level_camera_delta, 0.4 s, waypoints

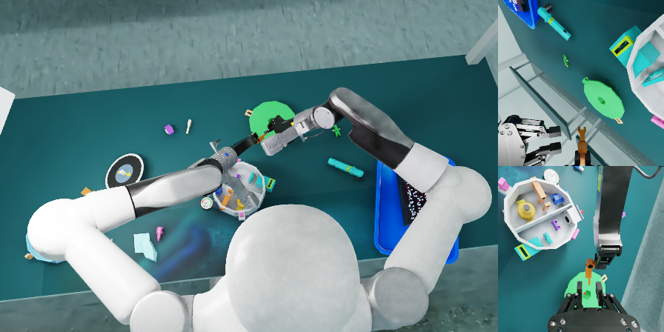R 53 1014 489, -56 81 14, -49 -47 73, 21. L -1 1028 490, 49 54 68, -72 69 -4, 7. Camera 1260, -1 93 36, 100 1 0

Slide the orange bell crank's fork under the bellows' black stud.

R504484499501501505501 L500494497497500498493
